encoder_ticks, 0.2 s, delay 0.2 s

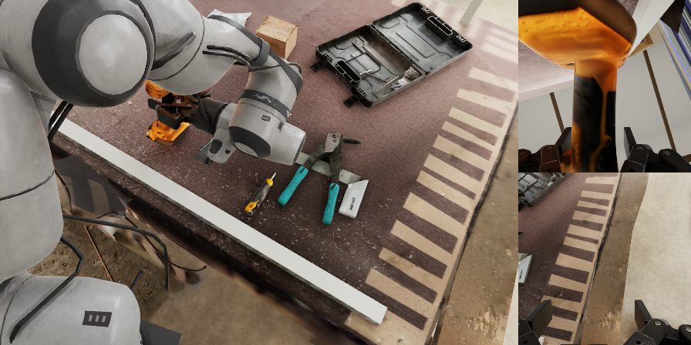R joints -14 -51 -23 -152 -4 129 -30, 345 -470 395, 49 -2 -87, -4 -100 1, 88. L joints 18 35 -39 -127 90 76 39, 515 349 161, 17 98 -14, -94 20 28, 59. Camera -2 0 854, 50 9 -86, 30 -95 7
1889,1467,1791,315,2001,3517,1708,88,2248,2445,1607,608,3072,2910,2493,59

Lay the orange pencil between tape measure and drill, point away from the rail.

1889,1467,1791,315,2001,3517,1708,88,2253,2455,1608,604,3063,2937,2492,58
